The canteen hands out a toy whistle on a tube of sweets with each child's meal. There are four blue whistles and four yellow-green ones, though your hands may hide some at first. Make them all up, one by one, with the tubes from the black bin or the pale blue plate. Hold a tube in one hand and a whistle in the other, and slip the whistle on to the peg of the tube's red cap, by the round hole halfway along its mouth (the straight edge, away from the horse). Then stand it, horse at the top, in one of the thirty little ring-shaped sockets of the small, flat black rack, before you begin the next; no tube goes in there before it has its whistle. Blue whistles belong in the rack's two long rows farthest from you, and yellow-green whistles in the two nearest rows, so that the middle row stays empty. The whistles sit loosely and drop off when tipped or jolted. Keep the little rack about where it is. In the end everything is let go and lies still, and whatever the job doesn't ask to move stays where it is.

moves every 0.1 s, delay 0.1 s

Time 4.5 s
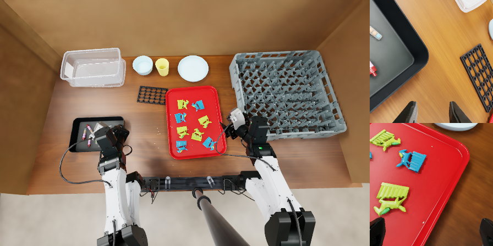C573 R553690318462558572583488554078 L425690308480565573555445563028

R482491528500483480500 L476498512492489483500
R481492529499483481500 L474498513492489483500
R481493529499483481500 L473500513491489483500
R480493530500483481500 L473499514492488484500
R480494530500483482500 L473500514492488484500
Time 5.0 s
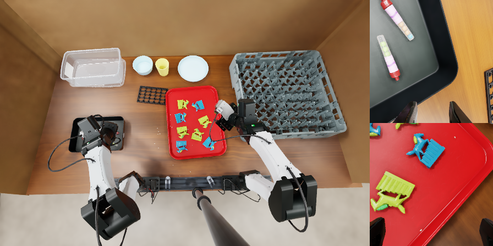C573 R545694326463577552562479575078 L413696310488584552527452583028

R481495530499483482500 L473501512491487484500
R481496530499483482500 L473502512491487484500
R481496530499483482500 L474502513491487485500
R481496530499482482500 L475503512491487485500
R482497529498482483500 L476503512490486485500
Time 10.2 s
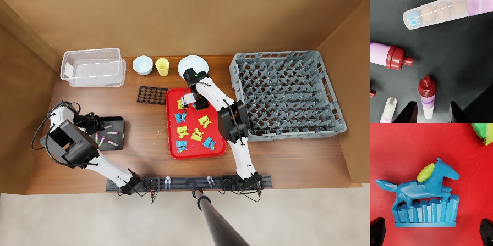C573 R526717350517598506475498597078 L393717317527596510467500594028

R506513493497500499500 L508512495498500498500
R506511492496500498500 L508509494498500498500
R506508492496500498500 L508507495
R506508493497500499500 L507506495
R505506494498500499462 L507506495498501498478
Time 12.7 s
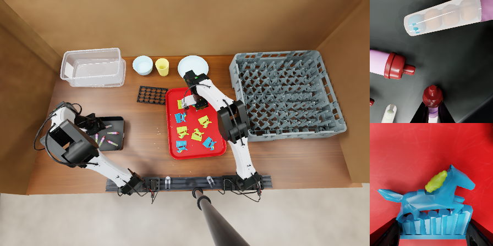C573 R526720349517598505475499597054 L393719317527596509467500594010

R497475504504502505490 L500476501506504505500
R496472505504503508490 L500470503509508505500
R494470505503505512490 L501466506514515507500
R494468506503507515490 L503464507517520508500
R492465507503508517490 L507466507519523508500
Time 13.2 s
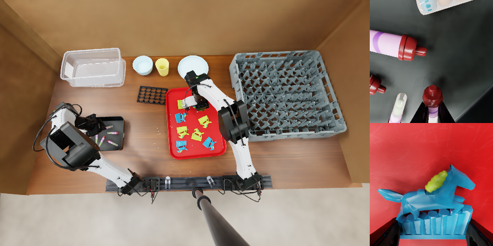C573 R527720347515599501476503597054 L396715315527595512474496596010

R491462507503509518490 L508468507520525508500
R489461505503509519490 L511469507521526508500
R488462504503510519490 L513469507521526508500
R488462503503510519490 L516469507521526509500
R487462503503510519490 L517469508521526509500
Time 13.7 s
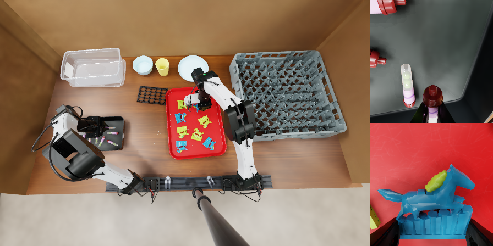C573 R527716344500600495484505599054 L402710314529593521501478598010

R487461502503510519490 L521469508521527509500
R487461502503510519490 L523470508522527509500
R486460502503510520490 L526471508522527508500
R486460503503510520490 L527472508522527508500
R486460502503510520490 L529473508522527508500
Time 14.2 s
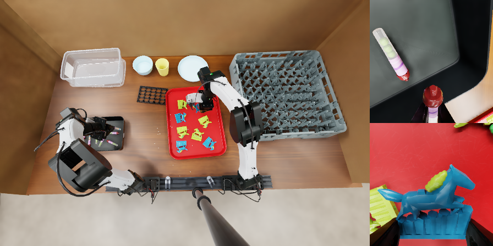C573 R526712340485598490492509599054 L411705312532590529526462589010

R486460501504510519490 L530473507523526509500
R486460500503510519490 L531473507523526508500
R485459500503510519490 L532473506523526508500
R486459500503510519490 L533474507523525508500
R486459499502510519490 L535475506523525508500
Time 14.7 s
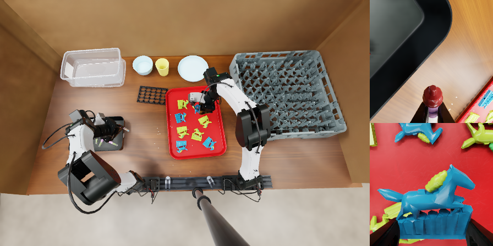C573 R523708336467594488501513599054 L424701311538585537552448568010

R486459499502510519490 L536475506523525507500
R486459499502510520490 L536476505523525507500
R486460498502510520490 L537477505524524506500
R486459498502509519490 L538477504524524506500
R486459498502509519490 L538478504523524506500
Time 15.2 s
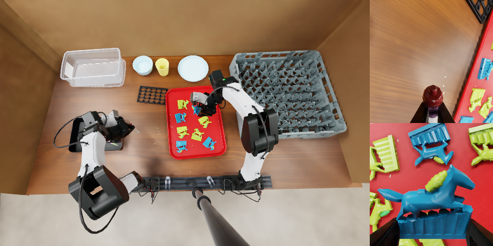C573 R521702331449585488509519598054 L440697310546578543572439534010

R486459498502509519490 L538478504523524505500
R487460497501510519490 L538479504523523505500
R487460496500510519490 L539480503524523504500
R487460496500509519490 L539480502524523504500
R487460496500509519490 L539480501523522504500
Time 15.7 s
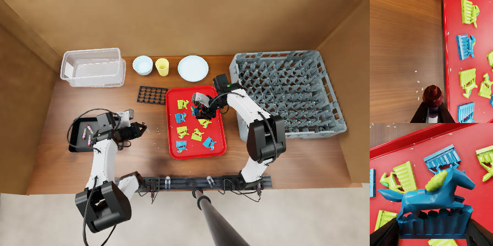C573 R518698327435575491515524596054 L455695310555570545580439497010

R487460497500509519490 L538481502523522503500
R487461496499509519490 L537481502523522503500
R487462496499509519490 L537483501523522502500
R488462495498509519490 L537483501523522502500
R489463495497508519490 L536483500523521502500
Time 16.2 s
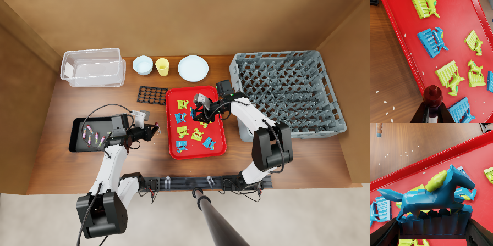C573 R514694323422563497520530593054 L470694309565561544576447462010

R489463495497508519490 L534483501523521502500
R489464495496508519490 L533484501523521501500
R490465494495508518490 L532485501523521501500
R489466494495507518490 L531489500522521501500
R489467493494507517490 L530490500522521501500
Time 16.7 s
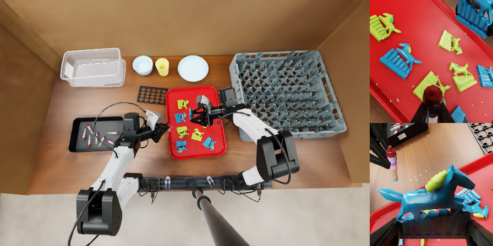C573 R511690321412547505524536590054 L483692310575552541563462433010

R489469493493506517490 L528490501523521500500
R489471492492506517490 L527491501524521500500
R487473492492505517490 L525491501524521499500
R487475491491504516490 L523492501523521499500
R490477493491502512490 L517490500518516499500
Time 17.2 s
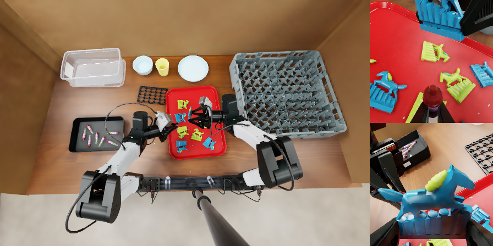C573 R508687319405530514526542587054 L493694310584543534545481413010

R491480495492501508490 L515489501515513499500
R490480498495500506490 L514487505513510498500
R489481499499500506490 L514488506512508498500
R490482500500500505490 L513487508511507498500
R491485501500500504490 L512487508511506498500
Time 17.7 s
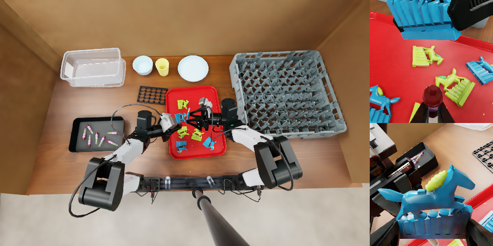C573 R506685317404523514524551583054 L497696310587540528534490407010

R491487503500501504490 L512488509510506498500
R491487504501501504490 L511486509510506498500
R493490503 L509485508509505498500
R495489504 L508481508509504498500
R495488504 L507480508509504498500
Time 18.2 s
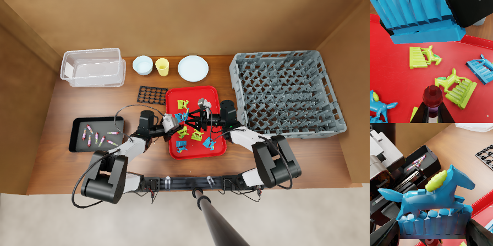C573 R504685316403521515524553581053 L499698310588540526531492405010

R495487504503500502490 L507480509509503498500
R495487504503500502490 L507480509509503498500
R496488504503500502490 L505482508507503498500
R497489505503500502490 L503486505505502499500
R498490504503500501490 L502491502503501499500
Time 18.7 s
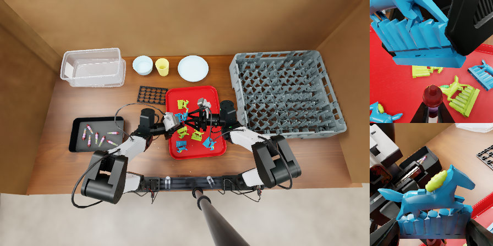C573 R503684316403520515524554581053 L501695312589537526529497404010

R498491504 L500495500
R498492504 L500498500
R499494502
R500496501
R500497500
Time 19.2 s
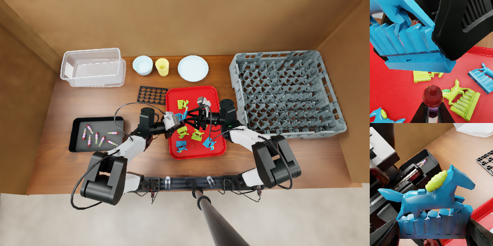C573 R503682318403519515523552582053 L501693312590536526528498404010

R500497500
R500497500
R500498500
hold
hold
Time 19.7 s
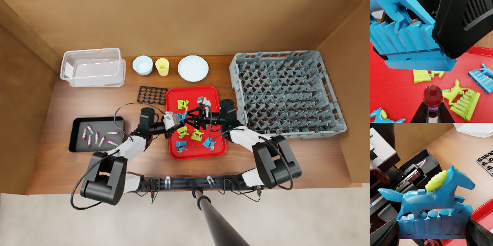C573 R503682318403519515523552582053 L501693312590536526528498404010

hold
L501498501
L502496502500501500500
L502494504
L502493504
L502493503
L502493503
L502494504
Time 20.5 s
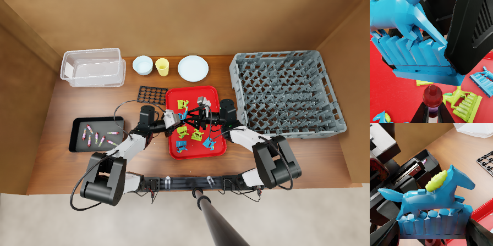C573 R503682318403519515523552582053 L501691314590536525528498404010

L502496505
L502498505
L503499505
L503500506
R500503499 L503501507
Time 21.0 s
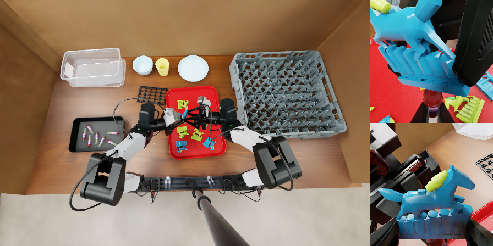C573 R503681318403519516523551583053 L502689315590536526528499404010

R500503498 L503502506
R500503498 L502502505
R500503498504498499490 L502502504499502500500
R500503498510497498490 L502502504
R500503498514496498490 L502501504
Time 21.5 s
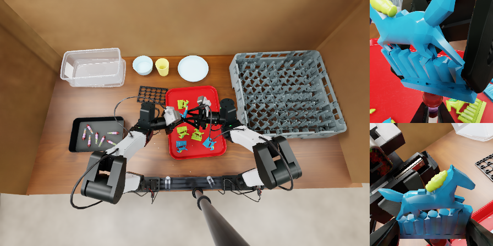C573 R503681318403519516523549584053 L502689316590536525527498404010

R500503498517496498490 L501501503
R500503497518495497490 L501501503
R500504497518495497490 L501501502
R500503497518495497490
R500503497518495497490 L500501501
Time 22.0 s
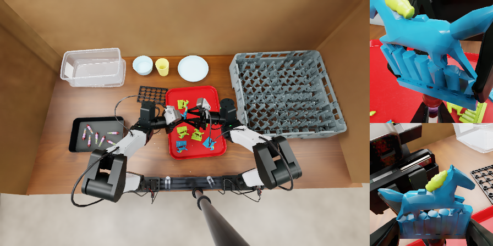C573 R503681318403519516521528594053 L503689317590536524526498404010

R500503497519495497490 L500500500
R500502497519495497490
R500502498513496498490
R500502498508497499490
R500502498503498500490
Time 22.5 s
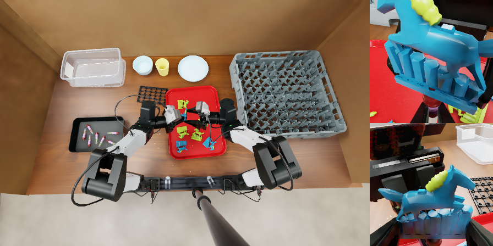C573 R503681318403519516518508598053 L503689317590536524526498404010

R500502498
R500502498
R500502498
R500502498
R500502498
R500502499
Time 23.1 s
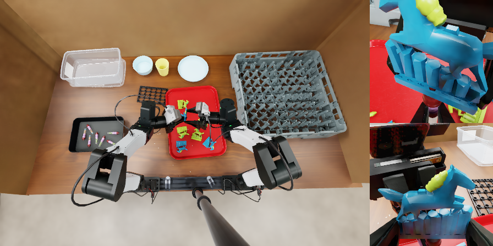C573 R503681318403519516517504598053 L503689317590536524526498404010

R500503499
R501503499
R501503499
R501502499
R501502499
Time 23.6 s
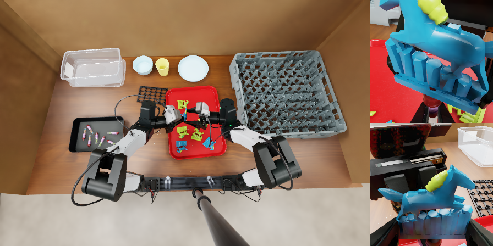C573 R503681318403518515516504599053 L503689317590536524526498403010

R501502499
R500502499499501499515
R500502500499501499515
R501502500499501499511
hold
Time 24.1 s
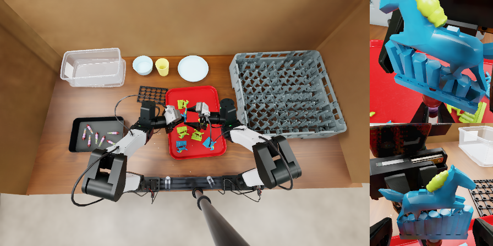C573 R503681318403519514516505599067 L503689317591536523526498403010

hold
hold
R508499500
R515498499
R525496495
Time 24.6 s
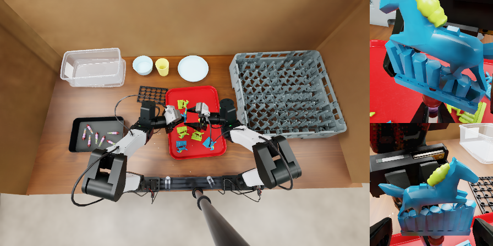C573 R503683317403520514516507598067 L503689317591536523526498403010

R534490493504500501500
R534492489503503496511 L496502502
R531496485502505490511 L493502503
R528500484503507486505 L488504508500498501500
R528504489506509483500 L484504512500496500500
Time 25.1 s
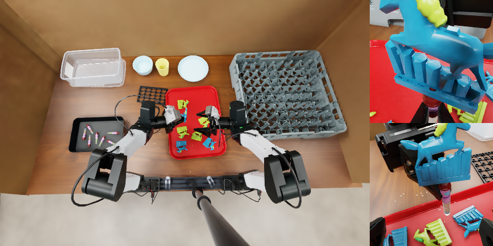C573 R516685311406530516521517596077 L502689317590536524526499403010

R527512490505511481500 L481505518500491500500
R527518490504512480500 L481506521500487500500
R526522489502513480500 L476511526498482500500
R526524489500513479500 L469520529493478500500
R519517496501510485500 L474523520490482501500
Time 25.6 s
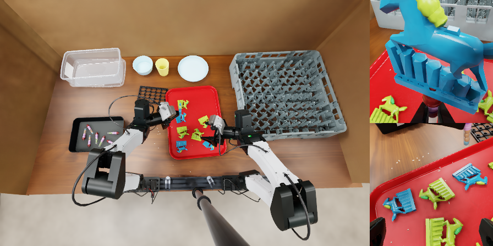C573 R525691302418552524536514592077 L496687326587532537537506407010

R517517497500510485500 L474524522490481500500
R516520491498510484500 L472522526492480500500
R513517491498509487500 L474522523491482500500
R513517493498511486500 L472523524491481500500
R513519492496512485500 L471521529494480500500
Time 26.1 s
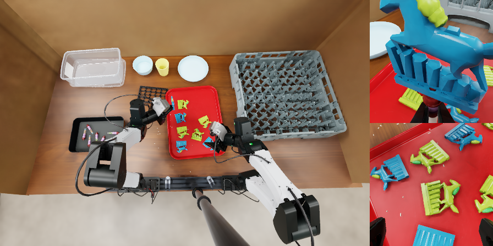C573 R530698297432567530547509588077 L487692335578533553555503416010

R511517493496511487500 L474519526494482500500
R512516497496513486500 L472520529493481500500
R511517496495514485500 L470516535495479499500
R510514497496512487500 L473513532496481499500
R510513500497513488500 L473513532496480499500
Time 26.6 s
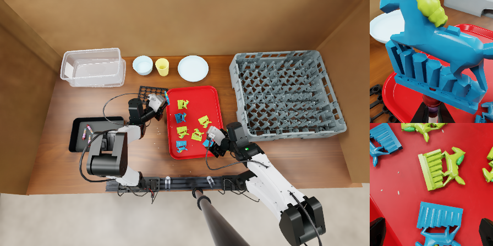C573 R533706293449581529556505583077 L480697345567535566570501428010

R510512502497513489500 L473513532497479500500
R508512501497511490500 L474513531497480500500
R507507503498509493500 L475513528497480499500
R505502504500507496500 L478511526497481499500
R503499504501505498500 L480511523497482499500
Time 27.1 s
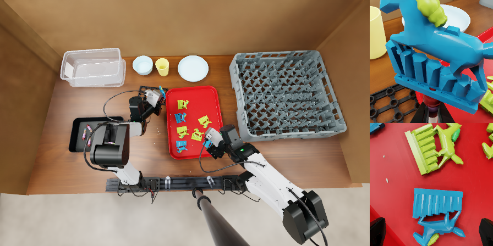C573 R535710291461587530563501577077 L473701354553536577582501443010

R502498504501504499500 L482510520498484499500
R501498503501503500500 L486508515498487499500
R501498503 L490509513498490499500
R500498502 L492508513498493499500
R500498502 L493509513498494499500
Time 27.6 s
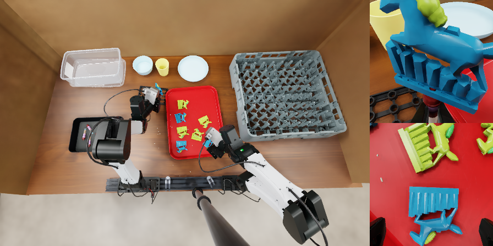C573 R536710292464588531566500576077 L469703359543536583589501454010

R499498502 L494508513498494499500
R499498502 L494509512499494499500
R499498501 L494507510499495499500
R499498501 L495506507498496499500
R499498501 L496505505498496500500
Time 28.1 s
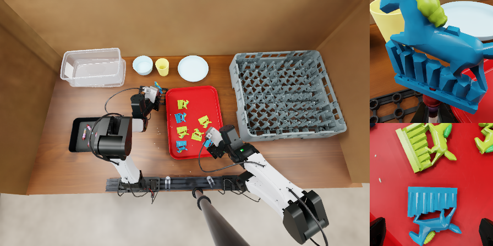C573 R536710292464588532566500575077 L468704362541536584590501456010

L496504505498496500500
L496505504498496499500
L497505504498497499500
L498505503499497499500
L498504502
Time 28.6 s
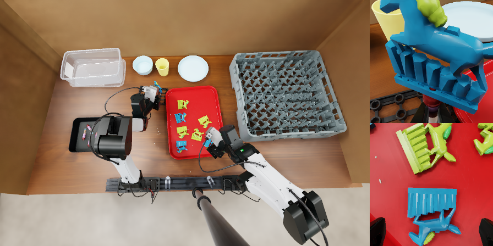C573 R536710292464587532566500575077 L468705363539537584591500458010

L499502501
hold
hold
hold
hold
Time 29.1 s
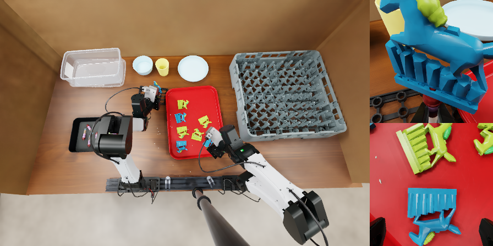C573 R536710292464587532566500575077 L467706363538537585591500460010

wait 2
L501501505498499496500
L501502511496497492500
L501503514496497493500
L501505513497498495500
L501507509497499498500
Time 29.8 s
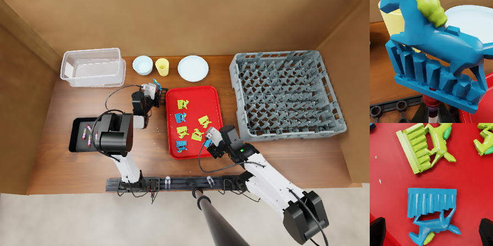C573 R536710292464587532566500575077 L467705367538536585592494462010

L500509505
L500508502
L500508500
L500507500
L500506500
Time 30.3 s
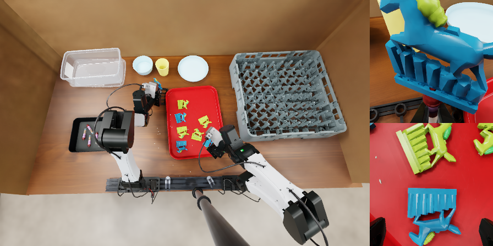C573 R536710292464587532566500575077 L468708369538537585592492462010

L500504501
L500504501
L500503501
L500504501
L500505501501500501500
